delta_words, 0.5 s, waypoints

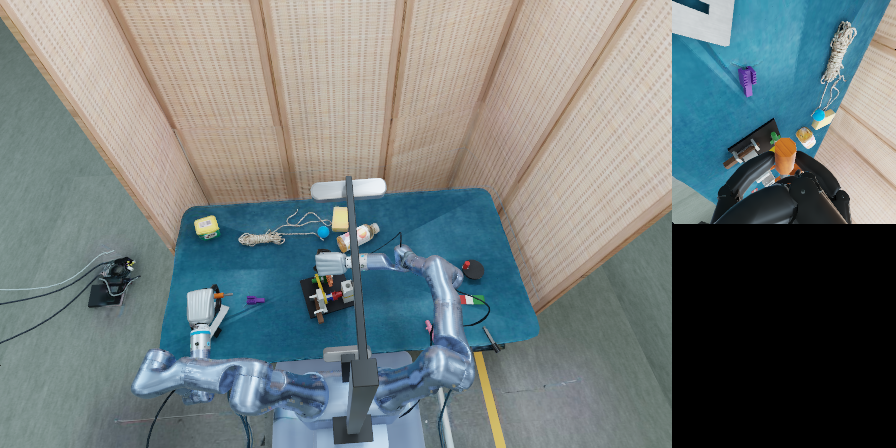R -54 1253 643, -10 95 30, -95 -1 -30, 11, tips -27 101 105, -49 110 130, -52 87 95, -55 85 65, -70 83 53. L -402 1197 491, 46 69 56, -12 -58 81, 15, tips 19 102 110, 43 111 135, 38 76 82, 48 74 63, 62 70 51. Camera 1406, -1 84 54, 100 1 0

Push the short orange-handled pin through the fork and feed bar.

R left 1 near 1 tipaway 0 close 11t500500500i500500500 L right 0 tipaway 0 close 15t500500500i500500500l500500500
